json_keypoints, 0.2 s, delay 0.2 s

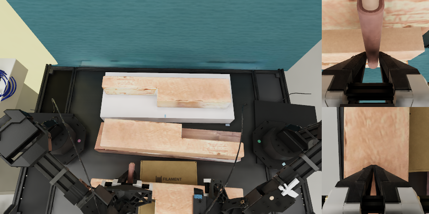R -227 -87 158, 1 50 -87, 100 -4 -1, 0. L -144 130 179, 64 0 -77, 3 100 3, 18. Camera -182 29 915, 35 1 -94, 2 -100 0
{"right": {"points": [-229.1, -147.1, 262.0, -237.5, -86.8, 158.1, -217.5, -87.6, 158.0]}, "left": {"points": [-220.2, 130.2, 271.6, -143.2, 149.1, 179.5, -144.5, 111.4, 178.5]}}

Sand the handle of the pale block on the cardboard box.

{"right": {"points": [-228.7, -149.4, 250.0, -234.8, -92.8, 143.9, -214.8, -93.6, 144.2]}, "left": {"points": [-222.8, 57.1, 276.5, -143.6, 65.7, 186.2, -144.1, 45.7, 186.1]}}
